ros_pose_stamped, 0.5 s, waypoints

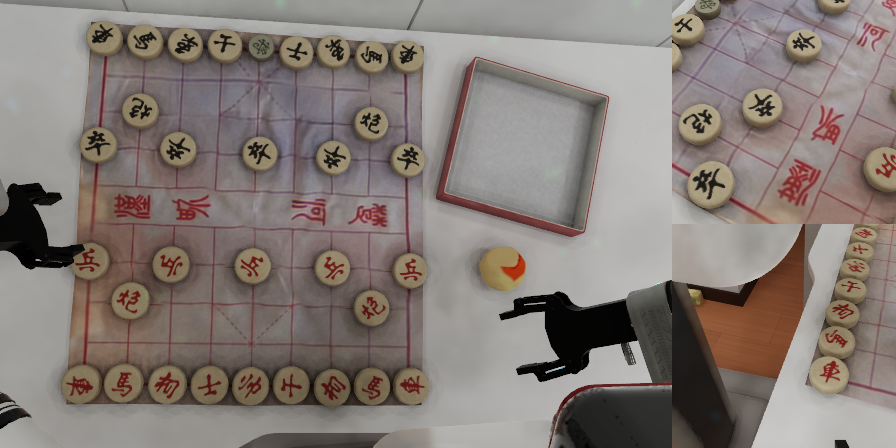R 147 -99 104, -17 63 -76, 96 26 0, 59. L 284 435 93, 18 -38 -91, -90 -43 0, 59. Camera 153 209 870, 17 -11 -98, -1 -99 11
right_pose: {position: {x: 0.1472, y: -0.0992, z: 0.1038}, orientation: {x: -0.569, y: -0.746, z: -0.211, w: 0.273}}
right_gripper: {position: 0.0588}
left_pose: {position: {x: 0.2837, y: 0.4353, z: 0.0929}, orientation: {x: 0.824, y: -0.523, z: 0.184, w: 0.116}}
left_gripper: {position: 0.0591}

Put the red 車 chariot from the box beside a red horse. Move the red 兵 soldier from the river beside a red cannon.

right_pose: {position: {x: 0.1472, y: -0.0996, z: 0.1036}, orientation: {x: -0.569, y: -0.746, z: -0.211, w: 0.273}}
right_gripper: {position: 0.0602}
left_pose: {position: {x: 0.2813, y: 0.4327, z: 0.0923}, orientation: {x: 0.824, y: -0.523, z: 0.183, w: 0.119}}
left_gripper: {position: 0.0602}
